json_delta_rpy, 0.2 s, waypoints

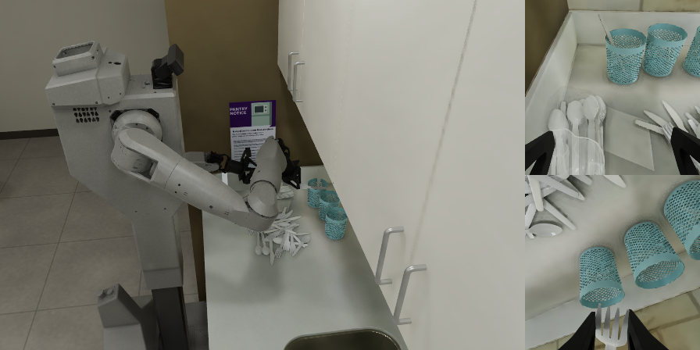R 587 58 216, 46 -8 -88, 48 86 18, 23. L 449 233 171, 93 -2 -37, -2 -100 1, 89. Camera 201 -1470 1340, 13 82 -56, 99 -15 0

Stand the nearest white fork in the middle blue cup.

{"right": {"position": {"x": 27.2, "y": 11.8, "z": 6.1}, "rotation": {"roll": 5.7, "pitch": 3.2, "yaw": -15.8}, "grip": 0.19}, "left": {"position": {"x": 1.1, "y": 1.0, "z": 2.2}}}
